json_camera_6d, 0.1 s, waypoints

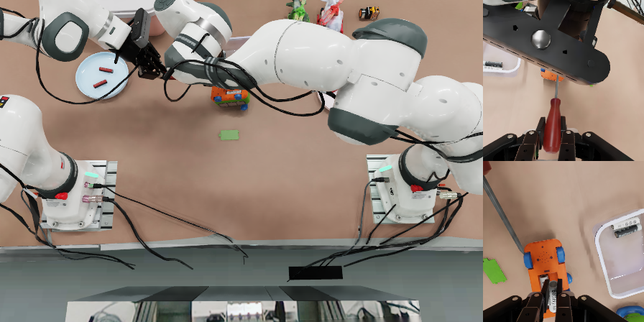R -62 -261 1030, 30 27 91, 24 -95 20, 13. L -234 -267 986, 59 36 72, 6 87 -49, 23. Camera 1030, -1 -28 -96
{"right": {"position": [-0.062, -0.261, 1.030], "rotation": [-0.922, -0.161, 0.354, 0.243, -0.949, 0.201], "gripper": 0.013}, "left": {"position": [-0.234, -0.267, 0.986], "rotation": [0.806, -0.336, -0.488, 0.065, 0.869, -0.491], "gripper": 0.023}}

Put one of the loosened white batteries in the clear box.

{"right": {"position": [-0.066, -0.267, 1.020], "rotation": [-0.921, -0.163, 0.355, 0.245, -0.949, 0.200], "gripper": 0.000}, "left": {"position": [-0.235, -0.267, 0.986], "rotation": [0.805, -0.337, -0.489, 0.065, 0.869, -0.491], "gripper": 0.000}}
